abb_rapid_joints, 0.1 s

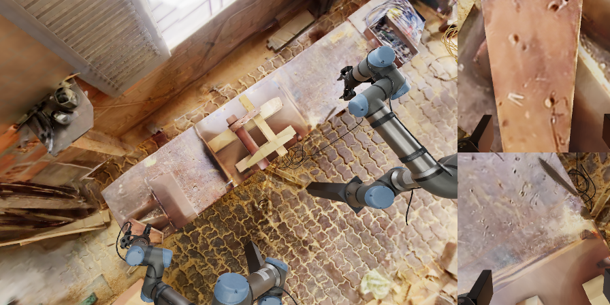R joints -98 -99 -85 -85 90 120, 541 -586 302, 1 1 -100, -78 63 -1, 88. L joints -56 -124 -90 -44 89 4, 668 671 66, 18 10 -98, 49 -87 0, 87. Camera 588 119 1370, 8 -8 -99, -67 -74 0
T_ROB_R: MoveAbsJ [-97.7,-99.2,-84.8,-85.3,90.5,120.3], vmax, fine, tool0;
T_ROB_R: g_MoveTo 87.6;
T_ROB_L: MoveAbsJ [-55.8,-124.0,-90.1,-44.1,89.2,4.0], vmax, fine, tool0;
T_ROB_L: g_MoveTo 87.1;

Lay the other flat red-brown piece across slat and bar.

T_ROB_L: MoveAbsJ [-55.3,-123.9,-90.1,-44.0,89.2,3.6], vmax, fine, tool0;
T_ROB_L: g_MoveTo 87.6;
